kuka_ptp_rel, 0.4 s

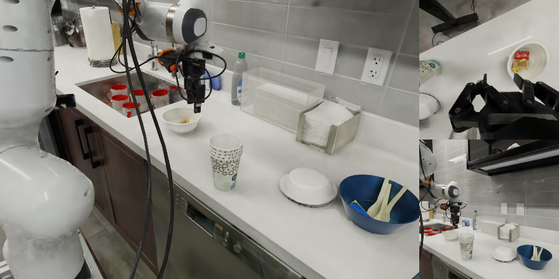R joints 23 13 7 -111 0 124 47, 519 309 136, -1 3 -100, 27 96 3, 70. Camera 13 -455 539, 52 69 -50, 80 -60 0

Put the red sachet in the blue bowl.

PTP_REL {A1 4.14, A2 6.39, A3 0.21, A4 6.36, A5 -1.58, A6 -0.67, A7 7.81}
